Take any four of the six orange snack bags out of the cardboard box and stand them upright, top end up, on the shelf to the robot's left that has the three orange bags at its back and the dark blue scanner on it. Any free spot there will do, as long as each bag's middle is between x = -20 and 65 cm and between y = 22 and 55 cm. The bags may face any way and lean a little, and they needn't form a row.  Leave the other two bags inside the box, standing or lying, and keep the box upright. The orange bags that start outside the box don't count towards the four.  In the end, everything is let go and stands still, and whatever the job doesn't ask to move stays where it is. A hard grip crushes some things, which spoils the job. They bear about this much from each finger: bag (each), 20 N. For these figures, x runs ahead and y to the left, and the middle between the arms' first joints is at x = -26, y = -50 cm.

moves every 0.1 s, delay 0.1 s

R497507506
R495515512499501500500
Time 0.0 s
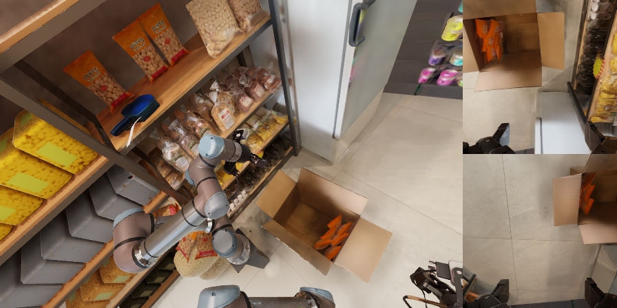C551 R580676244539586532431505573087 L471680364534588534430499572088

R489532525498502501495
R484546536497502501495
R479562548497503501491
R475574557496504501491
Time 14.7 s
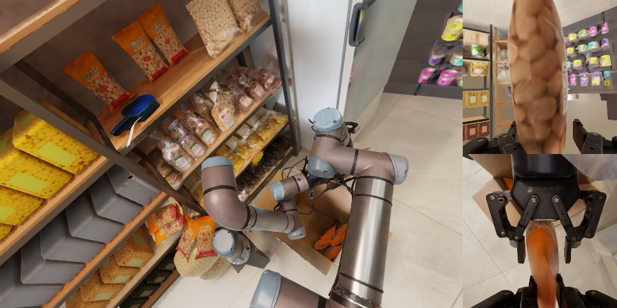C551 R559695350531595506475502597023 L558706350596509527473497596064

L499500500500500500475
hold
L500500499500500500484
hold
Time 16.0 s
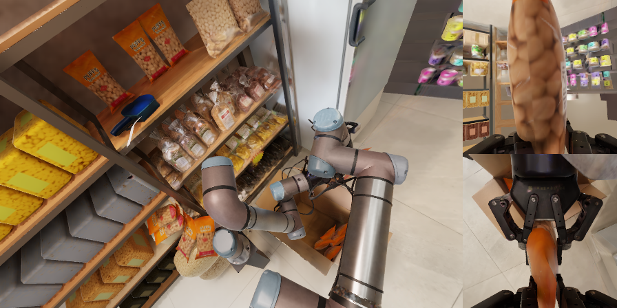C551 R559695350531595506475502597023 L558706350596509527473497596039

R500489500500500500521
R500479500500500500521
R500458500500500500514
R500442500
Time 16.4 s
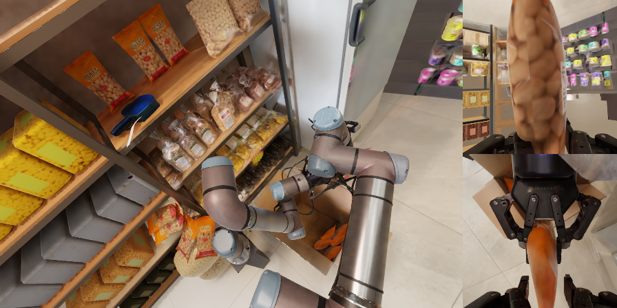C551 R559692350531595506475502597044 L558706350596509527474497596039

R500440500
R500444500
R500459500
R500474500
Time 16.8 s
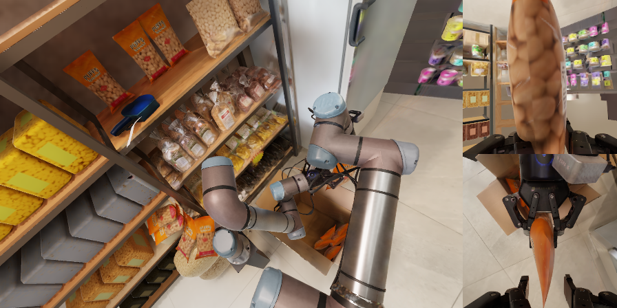C551 R559678350532595506475502597044 L558706350596509527474497596039

R500487501
R500494501
hold
hold
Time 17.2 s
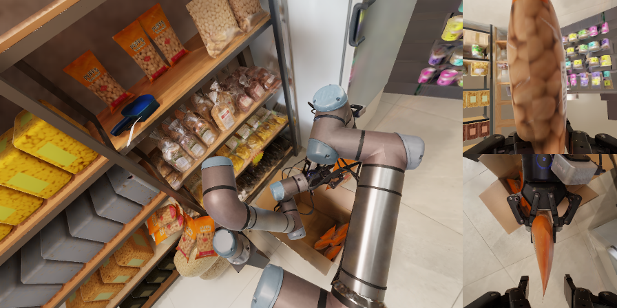C551 R559673350532595506475502597044 L558706350596509527473497596039

hold
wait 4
L497500510
L494500520
L488499542
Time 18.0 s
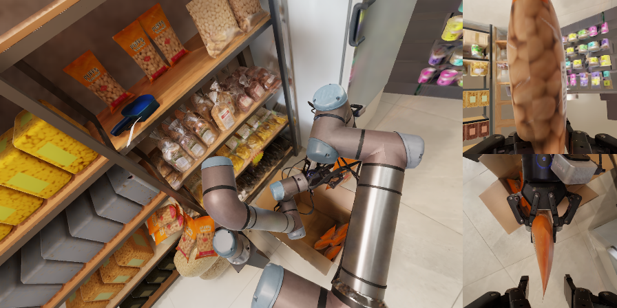C551 R559674350531595506475502597044 L558706351596508527473497596039

L482499561
L474491579
L467483591
R499508497500499500500 L459464589499493501500
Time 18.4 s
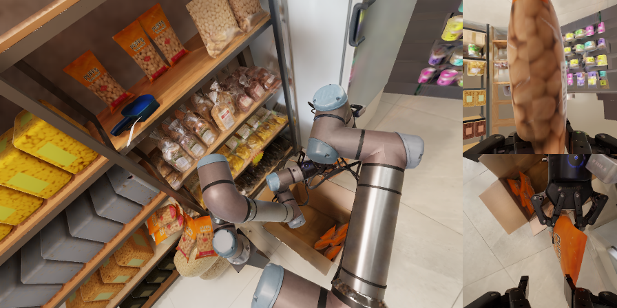C551 R559674350531595506475502597044 L553704366596508527473497596039

R497518495500498501500 L453447583499486501500
R494539490499496502500 L449427567498481502500
R490558486498495503500 L447412552498477502500
R487578481496493504500 L446403541498476502500
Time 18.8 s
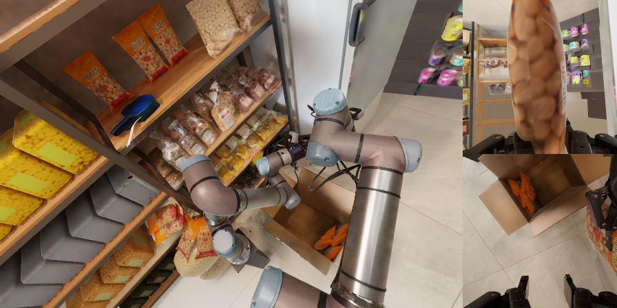C551 R558680349530595506473502596044 L542691386592510538462498593039

R485593478496492505500 L446398533498475502500
R483603475495491506500 L445396529498475501500
R482608473495491507500 L445395527497475501500
R481611473495491507500 L444395526497475501500
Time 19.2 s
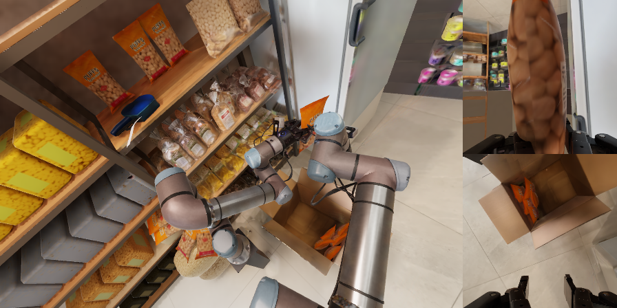C551 R555699345527596505467504594044 L531669393584512554446499584039

R481612472495491507500 L442395525497474501500
R481612472495490507500 L439397524497474502500
R481612472495490507500 L437398523497473502500
R482613473495490507500 L433400522498473502500
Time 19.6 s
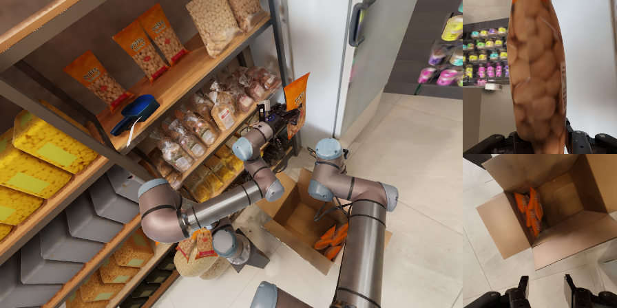C551 R551726338521598503460506591044 L518644400570514570429500571039

R482614473494490507500 L430401521498472502500
R483616474494490507500 L426403520500471500500
R484615475494490506500 L423405519501470498500
R485616477494490506500 L418409518503469496500
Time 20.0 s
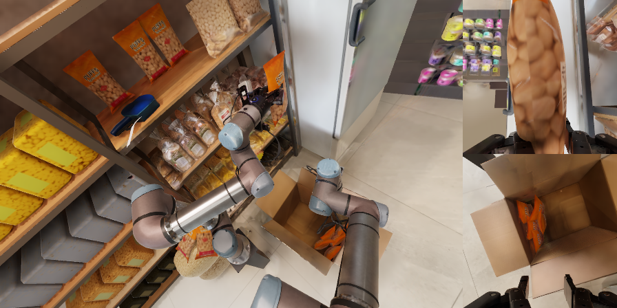C551 R546756331514599499451508587044 L500618406549516586413500549039

R486616479495491507500 L415412516505468495500
R488617481495492506500 L410416515506467495500
R489617483496493505500 L407420513507467495500
R490617484497495504500 L404424511507466494500
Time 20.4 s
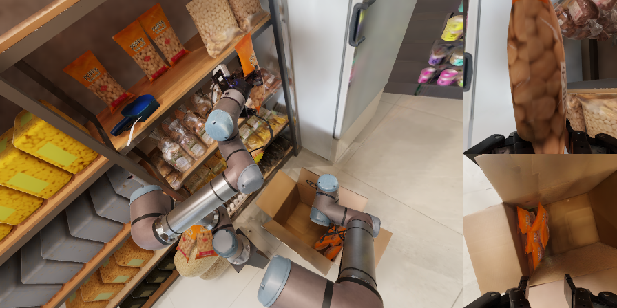C551 R543784327510599496444509583044 L479596411524511596403502524039

R492617486498497502500 L401427510507466494500
R493618488 L400430510507465494500
R495618489 L399431509507465494500
R496618491 L400436516507464494500
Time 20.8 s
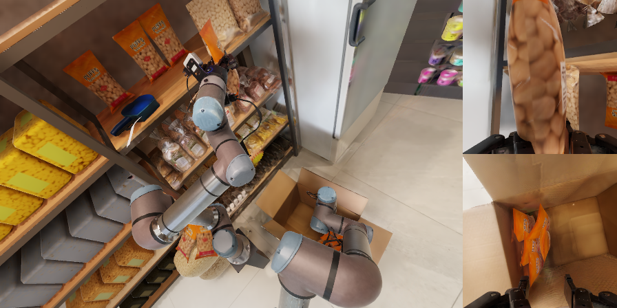C551 R541812324508600495442509581044 L455578414496504600400507496039

R497619493 L401441522507463494500
R498613494 L410454537506471496500
R500608497 L420466549504479497500
R500589497 L433480562502487499500
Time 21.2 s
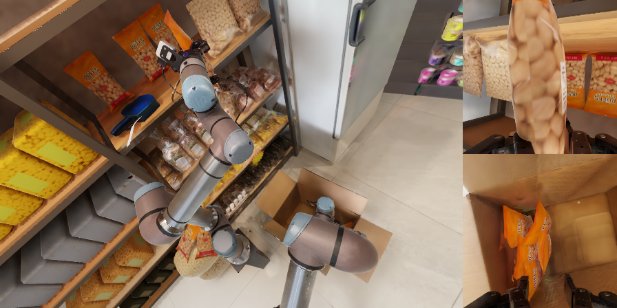C551 R540840323508600495442509581044 L432565420469500595406512469039

R501573498 L443491572501492499500
R500549498 L450498579500494500500
R500531499 L454503583500496500500
R500517499 L456506586500496500500
